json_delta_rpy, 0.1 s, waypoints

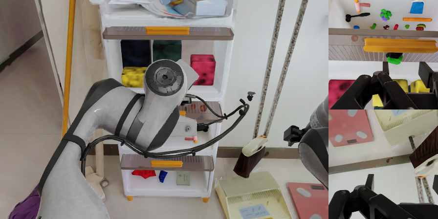R 285 -376 406, 48 -12 -87, 25 97 0, 89. L 353 48 508, 76 1 -65, -3 100 -1, 51. Camera -322 33 947, 83 2 -56, 3 -100 0

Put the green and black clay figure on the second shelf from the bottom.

{"right": {"position": {"x": -0.6, "y": 0.0, "z": -0.1}, "rotation": {"roll": -0.4, "pitch": -0.4, "yaw": -0.1}}, "left": {"position": {"x": 25.9, "y": -6.6, "z": 6.7}, "rotation": {"roll": 0.5, "pitch": -1.9, "yaw": 2.3}}}
